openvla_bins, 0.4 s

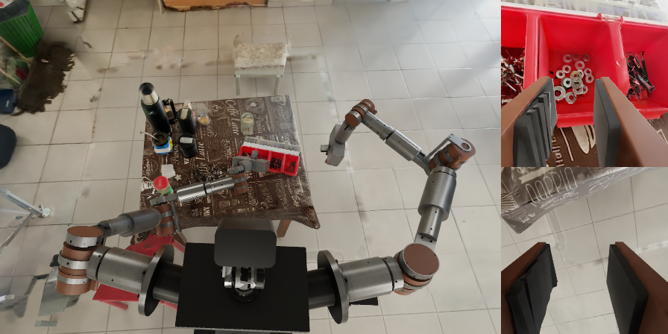R 336 -41 1320, -7 44 89, 20 -87 45, 30. L 35 -26 1422, 31 -13 94, 94 16 -29, 21. Camera 1332, 2 -46 -89

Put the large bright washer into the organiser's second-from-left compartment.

128 128 128 128 128 128 108 119 130 130 126 125 129 66
